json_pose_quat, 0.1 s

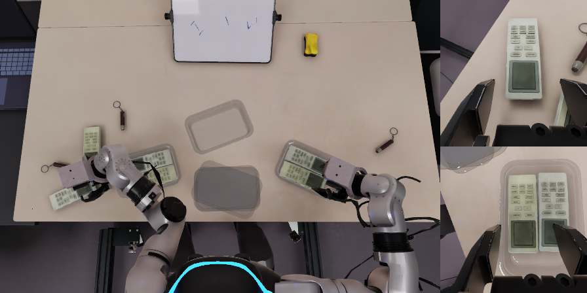R 227 -248 74, 24 55 -80, 91 -41 -1, 53. L 231 356 44, -29 67 -68, 92 40 0, 70. Camera 153 -13 846, 21 1 -98, -2 -100 -2
{"right": {"position": [0.227, -0.248, 0.074], "rotation": [0.175, -0.799, -0.513, -0.260], "gripper": 0.053}, "left": {"position": [0.231, 0.356, 0.044], "rotation": [0.336, -0.504, -0.765, -0.218], "gripper": 0.070}}

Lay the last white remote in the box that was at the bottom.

{"right": {"gripper": 0.054}, "left": {"position": [0.225, 0.364, 0.034], "rotation": [0.342, -0.502, -0.765, -0.215]}}
